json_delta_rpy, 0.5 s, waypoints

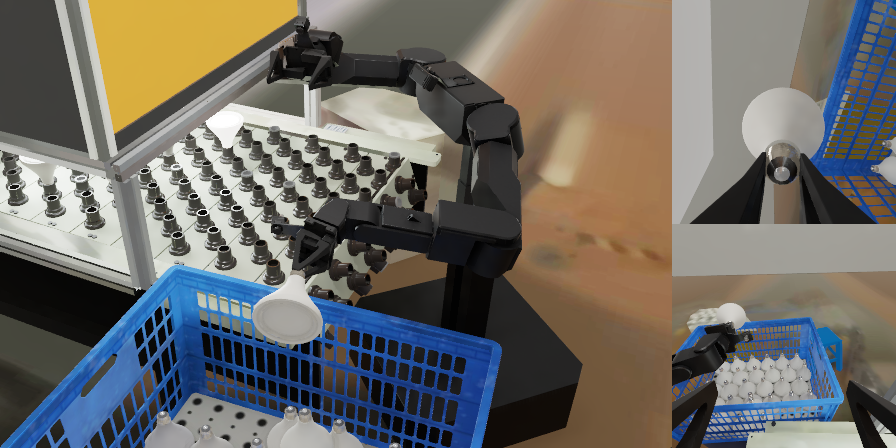R 466 79 537, 68 71 -18, 72 -69 -2, 98. L 590 498 355, 72 69 -7, 6 -16 -98, 24. Camera 880 1477 1156, -29 -77 -56, -94 35 0

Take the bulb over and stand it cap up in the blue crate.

{"right": {"position": {"x": 4.6, "y": -33.8, "z": -27.3}, "rotation": {"roll": -3.0, "pitch": 2.3, "yaw": -4.7}, "grip": 1.00}, "left": {"position": {"x": -43.0, "y": 57.0, "z": -89.6}, "rotation": {"roll": -30.3, "pitch": 15.6, "yaw": 6.1}, "grip": 0.18}}
